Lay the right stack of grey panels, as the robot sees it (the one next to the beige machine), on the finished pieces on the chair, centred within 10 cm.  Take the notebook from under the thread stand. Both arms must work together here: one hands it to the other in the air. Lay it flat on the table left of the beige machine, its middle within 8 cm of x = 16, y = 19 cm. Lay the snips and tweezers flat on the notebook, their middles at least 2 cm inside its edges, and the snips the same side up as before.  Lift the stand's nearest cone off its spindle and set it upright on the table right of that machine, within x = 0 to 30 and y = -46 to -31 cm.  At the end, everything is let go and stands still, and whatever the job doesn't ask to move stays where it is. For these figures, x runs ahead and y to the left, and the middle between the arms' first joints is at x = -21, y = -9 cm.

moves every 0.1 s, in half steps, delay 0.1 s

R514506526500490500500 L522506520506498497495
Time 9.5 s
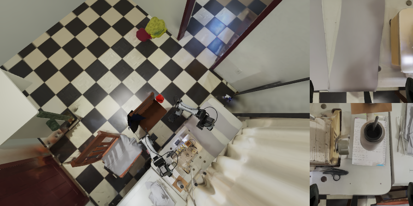C577 R521865179536586465431499427098 L617866276534588467431500428098

R527512554500482500500 L545510537510496496495
R536514574499476499500 L561514552514496495500
R523500553496484496500 L549510536513500493500
R522500551496486496500 L547504540513502490494
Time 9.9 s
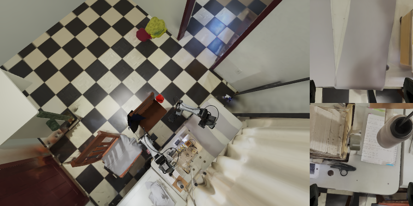C577 R526868187539587471440500420098 L623868282535590473433503425094

R529508558497484497500 L552502550513502490494
R534514573499478499500 L561506563516500490500
R520506550497488497500 L547502543511502492500
R520504550497488497500 L543498547513504490494
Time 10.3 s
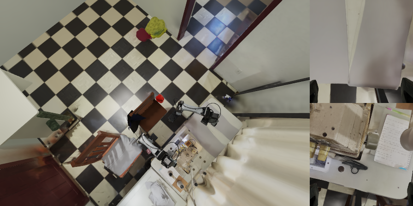C577 R532870198543587476451500413098 L631871290536591479435508424089

R525508557497484497500 L544496557513502490494
R531512570497480497500 L551498570516500490500
R521506547497488497500 L542494549511502492500
R521506547499490499500 L539492552513504490495
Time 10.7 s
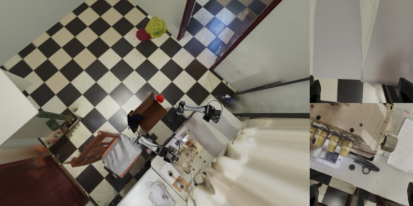C577 R537872209547587482463501407098 L636874299536592486436513424083

R526510553497486497500 L540490561513504490495
R534514567497480497500 L545494578516500490500
R521510544497488497500 L537492556511502492500
R522510543499490499500 L528490543510504490500
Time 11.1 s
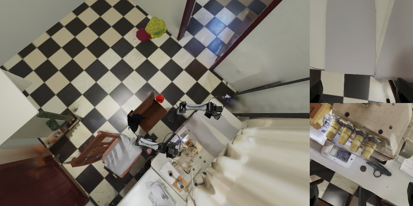C577 R542874219549586487474501403098 L641877309536593492437517424079

R528514551499486499500 L524486536509504492500
R537518564499480499500 L522486543509502492500
R526518544499488501500 L521488533507502493500
R528522543499488501500 L521488533507502493494
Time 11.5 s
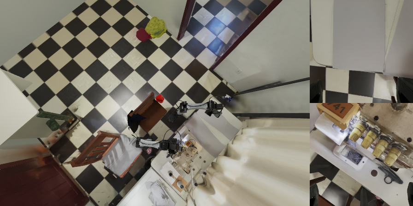C577 R547877229551586493485501401098 L643878315536593495437520425079

R535522550497486503500 L522488537507502493494
R541528563497480503500 L525488546509500492500
R529522541499486504500 L522486534507502493500
R528522540497486503500 L521486533507502493500
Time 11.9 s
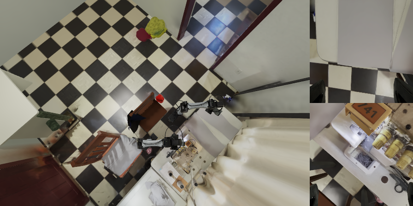C577 R553880238550587499496501400098 L645879320535594498437522425073

R535524550497482503500 L519488537507502493500
R543530564496478504500 L516490546509500494500
R529526544497484506500 L516488534507502493500
R532520544497484503500 L518490536507502493494
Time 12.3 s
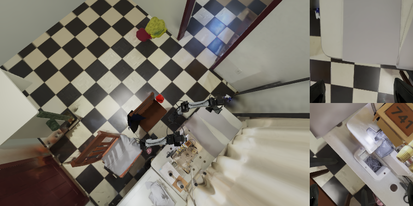C577 R558885246547588503507500400098 L645880326534594500437523425073

R539518552499480499500 L519490540507502493494
R548522567497474500500 L518492547507500496500
R535514550499480501500 L516490534507500496500
R536508551499478499500 L515488536507502493500
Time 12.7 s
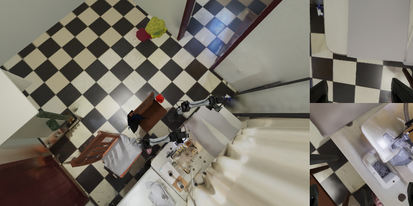C577 R563892254543590506516499401098 L646881331533594502438524426068

R546500559500474494500 L514488540507502493500
R555506574501468496500 L512490550509500494500
R539504557503476497500 L512492536507502496500
R539508557503474497500 L514492537507502496495
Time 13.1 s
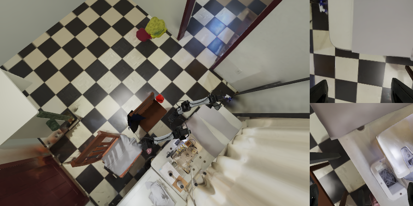C577 R569896262541591510526499404098 L646882337532594505438525426068

R544506563504472496500 L514490540507502496495
R554516576503468497500 L513490551509500494500
R537512559501474499500 L514488537507502493500
R537514556501476499493 L511488537509502494500
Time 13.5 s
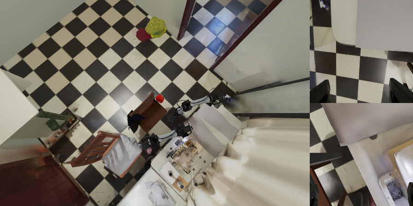C577 R575901270537592514537499407098 L646884342531595507438526426063

R544514560501478499493 L509490541507502496500
R553524572500476500500 L508494551509500497500
R537518556501480501500 L509492538507500496500
R536520551501482501491 L509490538507502496494
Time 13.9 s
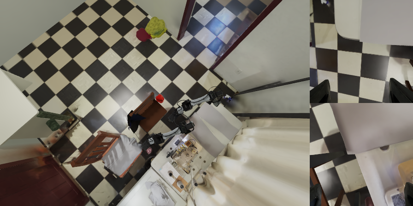C577 R581908278533593516546499411092 L646885348530595509438526426063

R542522554500482500491 L508490543507502496494
R549534564499480504500 L508492551509500497500
R530530551499484504500 L509490538507502496500
R530532549499484504491 L508488537509502494500
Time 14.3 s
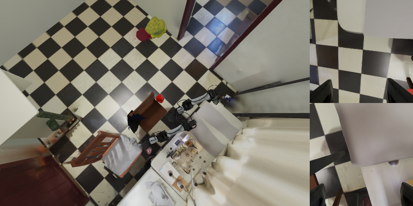C577 R587914285529594517551499414083 L645887353528595511438526426058

R536530551499484504491 L505488543509502494500
R544538557499482504495 L502492548507500496500
R530536549499484504500 L504492538506500497500
R525530543500486503491 L507492533506502497494
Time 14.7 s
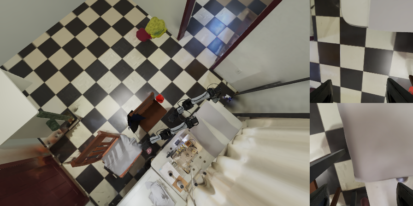C577 R592921291524596515556499417074 L644887358527595512438527426058

R525518540501486501491 L508490531507502496495
R526514539500488500495 L507488533507502496500
R519518534500488503500 L507488530507502496500
R515516533501488501500 L508486526506502494500
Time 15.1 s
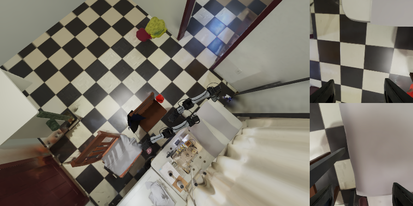C577 R596926294521597515559500419065 L643888361526596513437527427053

R514512528503490500500 L510486524506500494500
R512508527503490500500 L510486521506500494500
R511508526501490501500 L510486521506500494500
R509510527501490501500 L510486521506500494500
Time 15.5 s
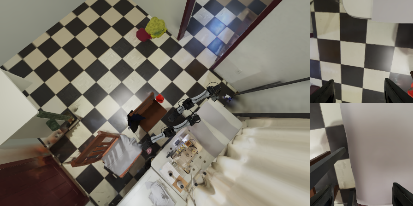C577 R598929296519597514561500421065 L643889363525596514437527427053

R509512527501490501500 L510486524506500494500
R507508524503492500500 L511486520506500494500
R504502521503494497500 L511486517504500493500
R501498518503494497500 L511484514504500493500
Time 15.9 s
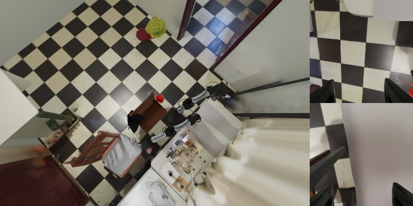C577 R599931298518597514562500422065 L642889364525596514437527427053

R503496517503494497500 L511484514504500493500
R501498516503494500500 L510484513503500494500
R503498514 L510484513503500494500
R501498513 L510488510
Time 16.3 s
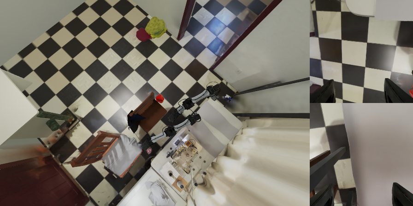C577 R599930299518597515563500422065 L643888365526595515437528427053

R497502508 L507494504
R499502504 L504498501
hold
hold
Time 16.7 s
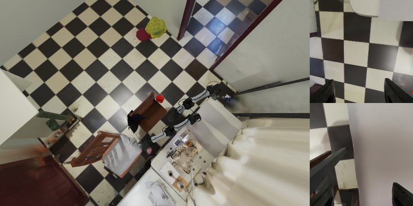C577 R599930300518597516564501424065 L644887366527595516438530428053

hold
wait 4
R504530507
R507558516
R503560514
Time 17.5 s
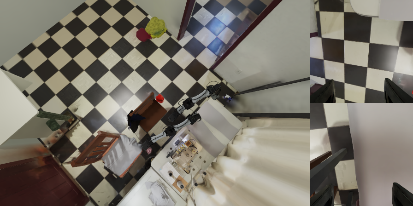C577 R600931301519597517565500424065 L644887366527595516438530428053

R490564507497502506500
R490558504497504506500
R493552504496504504500
R493552501497504506500
